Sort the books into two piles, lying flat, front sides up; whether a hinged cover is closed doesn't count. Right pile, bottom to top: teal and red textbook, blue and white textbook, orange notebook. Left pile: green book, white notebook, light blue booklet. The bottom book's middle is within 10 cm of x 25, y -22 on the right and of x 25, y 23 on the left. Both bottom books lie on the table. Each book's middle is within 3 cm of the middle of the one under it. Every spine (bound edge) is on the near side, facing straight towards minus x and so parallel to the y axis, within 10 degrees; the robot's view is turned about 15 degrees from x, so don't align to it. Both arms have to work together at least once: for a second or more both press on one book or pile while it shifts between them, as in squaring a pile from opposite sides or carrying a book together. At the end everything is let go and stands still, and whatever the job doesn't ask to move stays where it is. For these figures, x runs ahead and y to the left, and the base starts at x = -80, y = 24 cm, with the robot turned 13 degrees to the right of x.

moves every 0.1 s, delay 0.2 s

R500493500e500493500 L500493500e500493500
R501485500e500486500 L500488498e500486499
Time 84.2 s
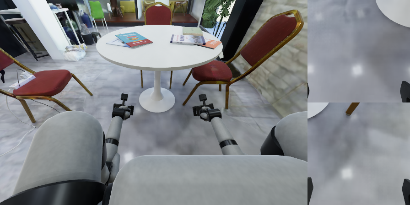C546 R586655385513565575597477503089e576602267 L444655385486566574598519501089e456602268

R501479501e500480500 L500483498e500481499
R501477501e500478500 L500480499e500478500
R501477500e500478500 L500480499e500478500
R501477500e500478500 L499479499e500478500
R501478500e500478500 L499479499e500478500
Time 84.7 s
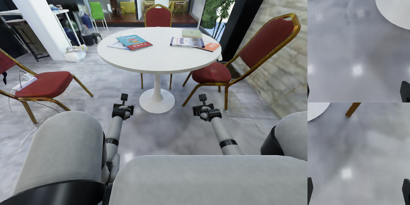C546 R588651383514565574597477502089e576599266 L445651384487566574598519500089e456599267

R501477500e500478500 L500480499e500478500
R501477500e500478500 L500480499e500478500
R501477500e500478500 L500480499e500478500
R501478500e500478500 L500479499e500478500
R501478500e500478500 L500479499e500478499
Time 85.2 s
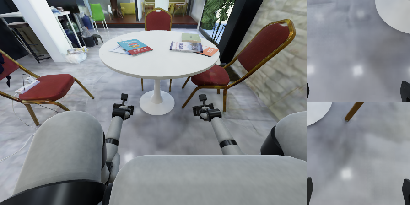C547 R588654380513565574597477502089e577602262 L446654381487566574598519501089e457602264

R501477501e500478500 L500479499e500478499
R501477501e500478500 L500480499e500478499
R501477500e500478500 L500480499e500478500
R501477500e499478500 L500480499e500478499
R501477500e500478500 L500479499e500478499
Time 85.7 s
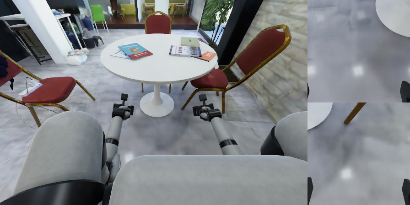C546 R589657382514565574597477501089e577605265 L446657384487566574598519500089e457605267

R500477500e500478500 L500479499e500478499
R501477500e500478500 L500479499e500478499
R501477501e500478500 L500480499e500478499
R501477501e500478500 L500480499e500478499
R501478500e500478500 L500480499e500478499
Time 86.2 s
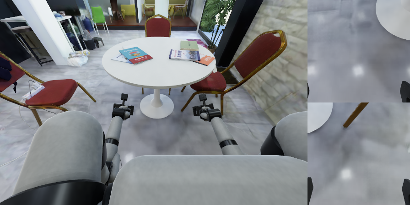C547 R589655383513565574597477502089e578603266 L446655384487566574598519501089e458603267

R501477500e500478500 L500479499e500478499
R501477500e500478500 L500479499e500478499
R501478500e500478500 L499480499e500478499
R501478500e500478500 L500480499e500478499
R501477500e500478500 L500479498e500478499
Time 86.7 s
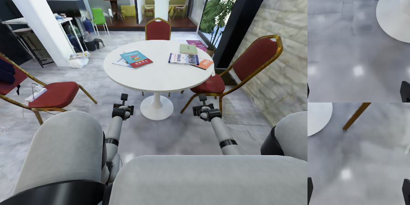C546 R588653387514565574597477502089e576601269 L445653388487566574598519500089e456601271

R501477500e500478500 L500479499e500478499
R501477500e500478500 L500480499e500478500
R501477501e500478500 L500480499e500478500
R501477500e500478500 L500479499e500478499
R501478500e500478500 L499479499e500478499
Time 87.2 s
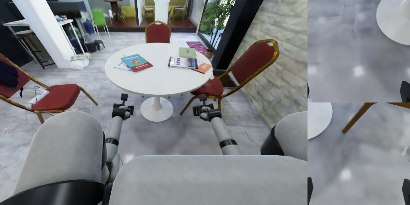C546 R585655386514565574597477501089e572603268 L442655388488566574598519500089e452603270

R501478500e500478500 L499479499e500478500
R501477501e500478500 L500479499e500478500
R500477500e500478500 L500479499e500478500
R500477500e500478500 L500479500e500478500
R501478500e500478500 L500479500e500477500
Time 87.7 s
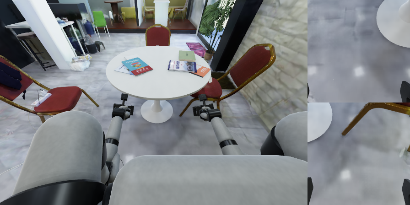C546 R586654384514565574597477502089e575602266 L443654385487566574598519500089e455602268

R501477501e500478500 L500478500e500478500
R501477500e500478500 L500479499e500478499
R500477500e500478500 L500479499e500478499
R500477500e500477500 L499479499e500478500
R501477501e500477500 L500479499e500478500
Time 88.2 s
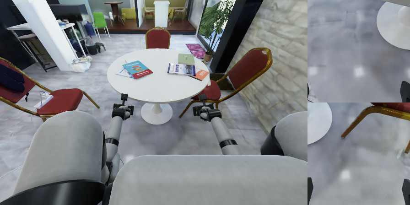C546 R586655382514565574597477502089e574603264 L443655383487566574598519500089e454603266

R501477501e500478500 L500478499e500478500
R501484500e500484500 L500485500e500484500
R500491500e499491500 L499492500e500491500
R501496500e500496500 L499498499e500496500
R501498500e500498500 Le500498499
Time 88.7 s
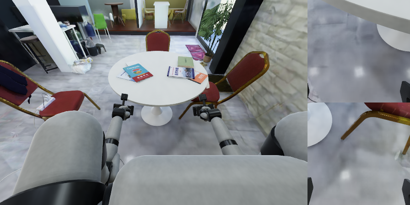C547 R588658386514565574597477502089e577607268 L445658387487566574598519501089e457606270

R501498500e500498500 Le500498500
Re500498500 Le500498500
R501498500
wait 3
R498489499500499499460 L500489500500500500460
R497479498500499499460 L499478499500501500460
R486470494500494497460 L496467498499503499460
R477469488498490495460 L492464496498504498460
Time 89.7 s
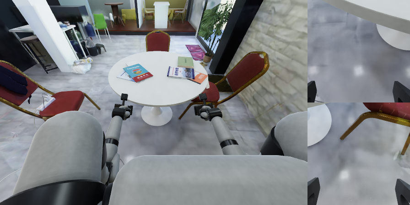C547 R588654386514565575597476503055e579606267 L446656386487567573598518500054e455606269

R468475482497486493461 L487467495498506497462
R465479480498484491477 L487472494498507497479
R462486477497483491500 L486479494497507497500
R465489477497483490500 L487482495497507497500
R466491479497483490500 L486484494497507497500
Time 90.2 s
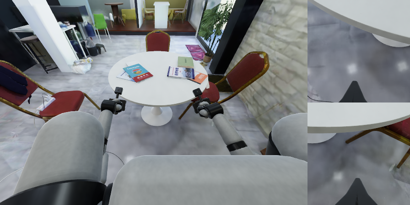C547 R571640379504565576590464526000e587604263 L441642383499570571599512489000e446603267

R465491480497483490500 L486486494497508497500
R465490483498483490500 L487488494497508497500
R465488485499483490500 L487490494498507497500
R466490484499483490500 L486491494498507497500
R466491484499483490500 L487492494497508497500
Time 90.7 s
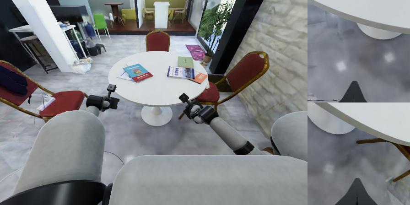C547 R551637367493570572571453553000e596597263 L435637380513574566597504476000e436597265

R466492484499484490500 L487493494497508497500
R465492485499484490500 L485492495498507497500
R464491485499483490500 L485494495498507497500
R465492486500483490500 L486495495498507497500
R466493487500483490500 L486495495498507497500
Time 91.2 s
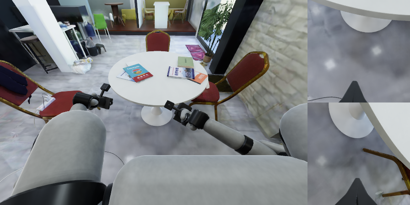C547 R531635356483574565542446572000e599588272 L430635376527576559593496463000e428591264

R464495487499484490500 L485495495498507497500
R461492487499483491500 L486495495498508496500
R460492488500483491500 L486495495498508496500
R460493487500483491500 L486496495498507497500
R459493486500483491500 L487496495498507497500
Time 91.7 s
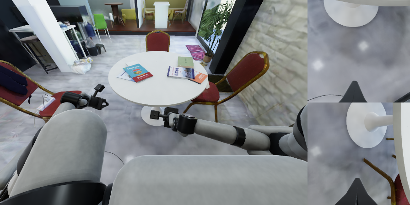C547 R515635347478579558512444582000e595579283 L425634373539576552587488453000e422585264

R459493486500483491500 L488498494497508496500
R459493486499483491500 L488498494497508497500
R458493486499483491500 L487496495498508497500
R458493485500482491500 L487496495498508497500
R461494486500484492500 L487497495498507498500
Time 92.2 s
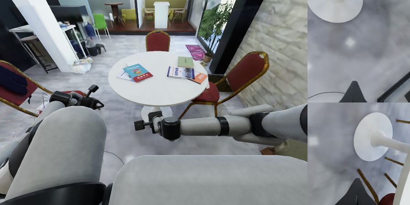C547 R494635337476585547475448582000e582570297 L418634370552575542578478442000e419578267

R465494487500486493500 L489497495498506498500
R472494490500489495500 L492497497499505498500
R479496491499491497500 L494498498499504499500
R489498496499495498500 L498498500
R496499499 L501498501
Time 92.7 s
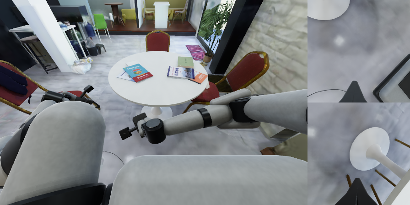C547 R481634331477588542454452575000e570564304 L413633368558574534572473436000e418574270

hold
R499500499
R498500499
R499500499
R499499498
R499498499
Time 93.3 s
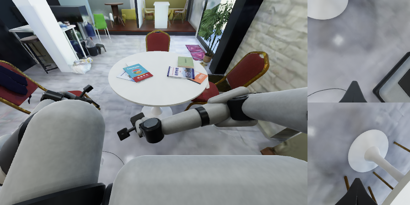C547 R480634331477588541452453574000e568563305 L413633368559574533571473435000e418573271

R499499499
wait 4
B505503498
B509505496
B513507494
B516509494
B517509493
B518509493
B518509493
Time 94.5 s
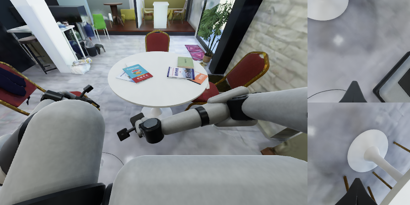C546 R479630332477588541451453574000e567558306 L412629369559574533571473435000e417569272

B518510493
B517510492
B517510492
B517509492
B517509493
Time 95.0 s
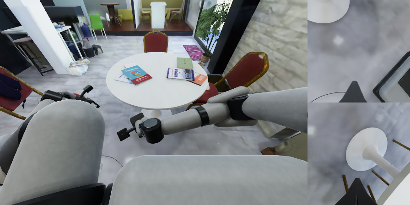C546 R474632330477588541452453574000e562561305 L408631368559574533571473435000e413571271

B517509493
B517509493
B517510493
B517510493
B517510492
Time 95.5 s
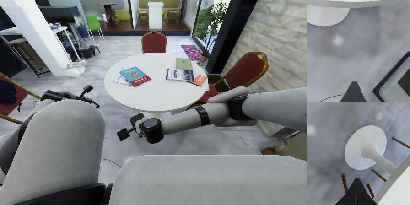C547 R478631328477588541452453574000e566560302 L412631366559574533570473434000e417571269

B518509493
B518509493
B518509492
B517510492
B517510493
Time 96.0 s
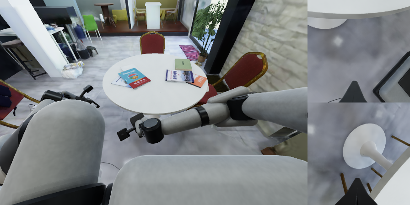C545 R479629330477588540451453574000e568558305 L413629367558574534571473436000e418569270

B517510493
B517509493
B517509493
B517509493
B517509492
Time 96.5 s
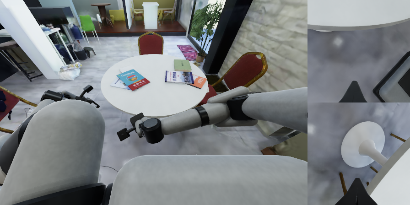C546 R476631326477588540451453574000e564559301 L409630363559574533571473435000e415570266

B517510492
B517510493
B518510493
B518510493
B518509493
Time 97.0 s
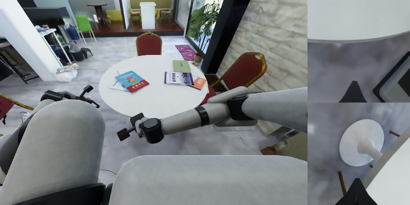C546 R477628331477588541451453574000e565557306 L410628368559574533571473435000e416568271

B517509493
B517509492
B517509492
B517510493
B517510493
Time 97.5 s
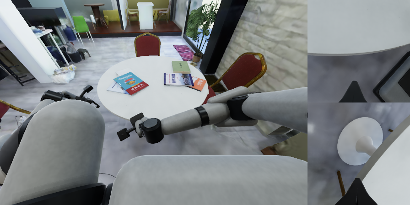C546 R478631325477588541452453574000e566560299 L412630362559574533571473435000e417570265

B517510493
B517510493
B517509493
B517509492
B517509492
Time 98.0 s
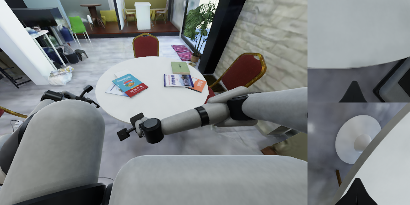C546 R481631330477588540451453573000e569559305 L414630367558574534572473436000e420570270

B517510492
B517510493
B517510493
B518510493
B517509493
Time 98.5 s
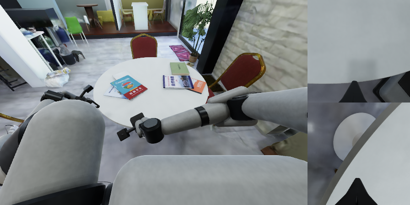C546 R477630330478588541453453575000e565558303 L411629369559574532570473434000e415569271

B517509493
B517509493
B517510492
B517510492
B518510493
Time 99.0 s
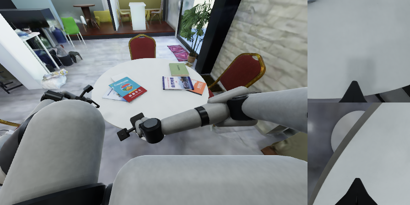C547 R478632327477588541452453574000e566561301 L412631365559574533570473434000e416572268

B518510493
B517510493
B517510493
B517509493
B517509492
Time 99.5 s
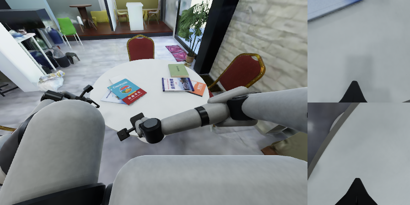C546 R478631329477588541452453574000e566559303 L412630367559574533571473435000e417570270

B517509492
B517510492
B517510493
B517510493
B517510493
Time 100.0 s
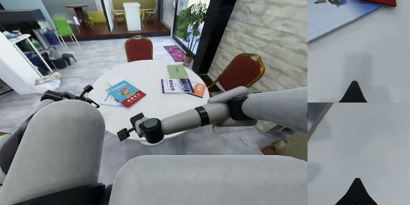C546 R478631329477588540450453573000e567560305 L411630366558574534572473436000e418571269

B517509493
B517509493
B517509493
B517510492
B517510492
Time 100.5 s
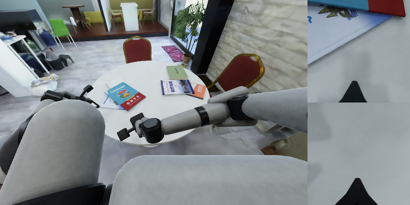C546 R477628329477588541452453574000e565557303 L411627366559574533571473435000e415568269

B517510493
B517510493
B517510493
B517510492
B517510492
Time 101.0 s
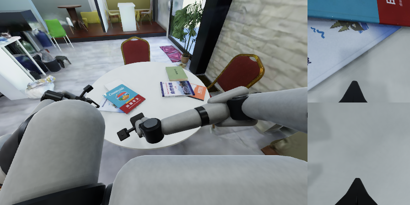C546 R481632330477588541452453574000e569561304 L414632367559574533571473435000e419572270

B517509492
B517509493
B517509493
B517510493
B517510493
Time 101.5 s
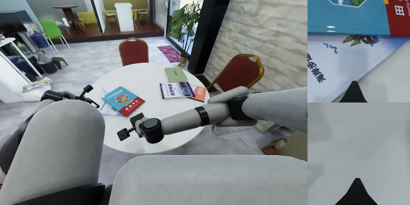C546 R480633333477588541451453574000e568561307 L414632370559574533571473435000e419572273

B517510493
B517510493
B517510492
B517510492
B517510492
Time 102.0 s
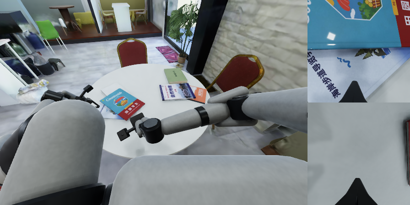C546 R480632331477588541451453574000e568560305 L413631368559574533571473435000e419571271

B517509493
B517509493
B517509493
B517510493
B517510493
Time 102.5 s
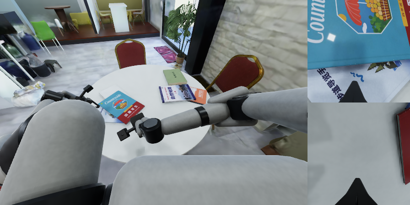C546 R480632326477588540451453573000e568560301 L413631362558574534572473436000e419571265

B517510493
B517510493
B517510492
B517510492
B517510492
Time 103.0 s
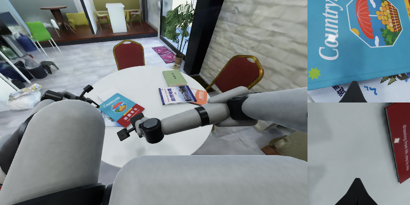C546 R475633331477588541452453574000e563562305 L408633368559574533571473435000e413573271

B517510493
B517510493
B517510493
B517509493
B517509493
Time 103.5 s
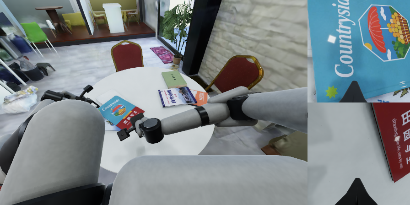C546 R480632331477588540451453573000e569560306 L413631367558574534572473436000e420571270

B517509493
B517510492
B517510492
B517510493
B517510493
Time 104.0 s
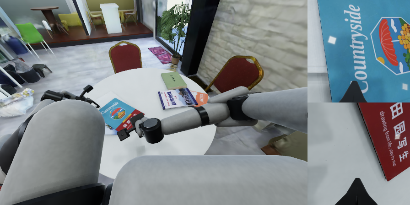C546 R479630333477588541452453574000e566559306 L412630370559574533571473435000e417570273

B517510493
B517510493
B517510492
B517510492
B517510492
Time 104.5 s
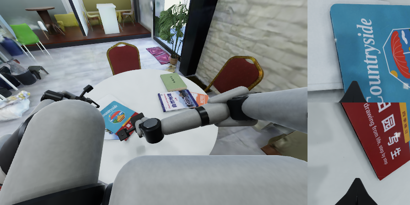C547 R477628330477588541452453574000e565557304 L411627368559574533571473435000e415567271

B517510493
B512507495
B508505497
hold
hold
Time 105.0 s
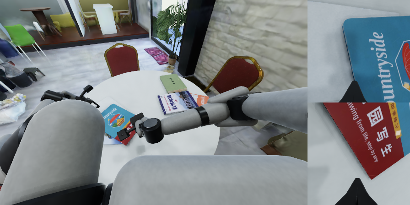C546 R476631328477588541451453574000e564560302 L410631365559574533571473435000e415571267

hold
hold
R499501500 L499501500
R499504500 L499503499
R499507500 L499505499
R499508499 L500506499
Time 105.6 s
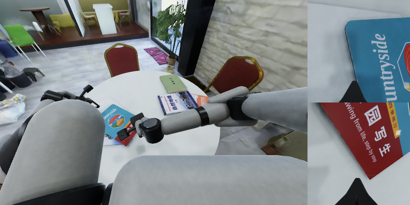C546 R479632328477588540450453573000e567560303 L412631364558574534572473436000e419571267

R498508498 L500507498
R498507499 L500505499
R498507499 L499505499
R498506500 L500506499
R498506500 L500505499
